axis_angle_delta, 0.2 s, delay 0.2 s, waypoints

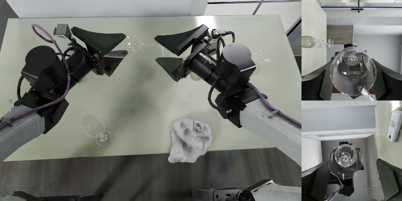R 387 -57 251, 73 68 -8, -7 -5 -100, 81. L 394 50 266, 75 -66 -3, 3 -2 100, 61. Camera 58 -5 718, 37 -3 -93, -4 -100 2

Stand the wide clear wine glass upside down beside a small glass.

right position: 0.7 0.2 2.5; rotation: 0.64 -0.76 -0.10 4.8; gripper: 8.2
left position: 0.0 -0.2 1.0; rotation: -0.74 -0.67 0.00 2.0; gripper: 2.0
